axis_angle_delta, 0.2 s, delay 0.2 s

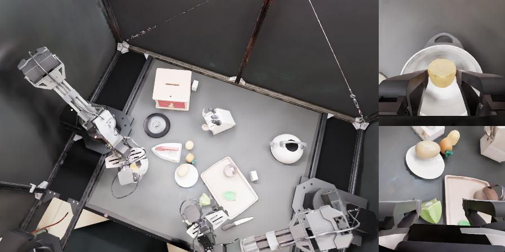R -149 -30 99, 65 31 -69, 71 -59 40, 56. L -115 281 60, -25 -20 -95, -59 81 -1, 36. Camera -175 27 1064, 29 10 -95, 34 -94 1

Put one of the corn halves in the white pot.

right position: 0.0 0.0 0.0
left position: -0.5 -0.3 -3.0; rotation: -0.02 0.64 0.77 0.4; gripper: 2.4
